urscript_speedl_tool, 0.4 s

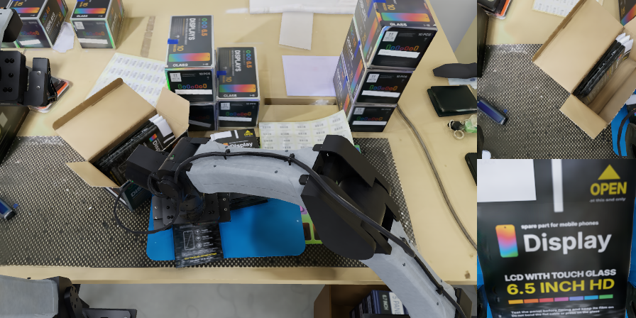R -85 714 348, -2 99 16, 99 0 14, 97. L -328 418 407, -1 88 48, 100 1 1, 98. Camera 731, 1 82 57, 100 -1 0

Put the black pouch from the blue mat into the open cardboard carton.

speedl(in_tool([0.003, -0.003, -0.012, 0.01, 0.02, 0.00]), a=5) # right
rq_move(0) # right
speedl(in_tool([0.000, 0.000, 0.000, 0.00, 0.00, 0.00]), a=5) # left
rq_move(0) # left
